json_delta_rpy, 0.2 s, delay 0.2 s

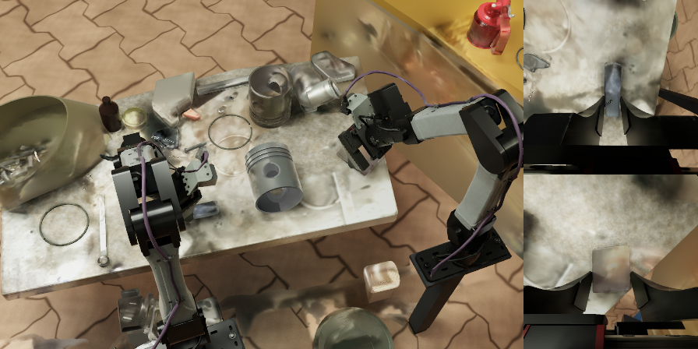R 326 -223 18, 52 26 -81, 45 -89 0, 78. L 313 221 25, -6 -62 -78, -100 6 3, 31. Camera -417 322 1273, 51 -20 -84, -35 -94 1

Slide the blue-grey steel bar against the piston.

{"right": {"position": {"x": -9.9, "y": 20.7, "z": 1.2}, "rotation": {"roll": -0.1, "pitch": 0.2, "yaw": 7.8}, "grip": 0.69}, "left": {"position": {"x": 1.3, "y": -17.4, "z": -6.2}, "rotation": {"roll": 0.1, "pitch": 0.2, "yaw": -2.1}, "grip": 0.17}}
